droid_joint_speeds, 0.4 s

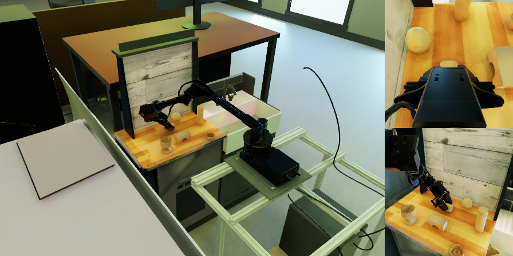R joints 30 63 -34 -37 87 132, 403 118 25, 1 -71 -70, -100 0 -1, 28. Camera -579 638 766, 69 -45 -56, -54 -84 0

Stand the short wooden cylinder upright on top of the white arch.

[-0.09, -0.33, 0.30, 0.24, -0.25, -0.42, 1.00]
